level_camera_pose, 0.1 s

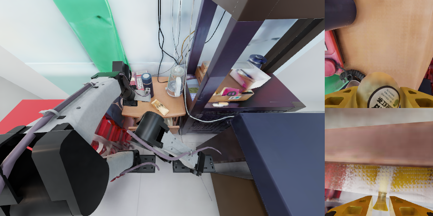R -56 653 183, -29 64 71, 95 25 16, 14. L -160 421 316, 1 92 39, 2 39 -92, 34. Camera 914, 0 85 52, 100 1 0
R486663296471564571595525516014 L460605329501592539502539408034

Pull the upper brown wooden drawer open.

R486663296471563572595525516028 L460605329501592539502539408032
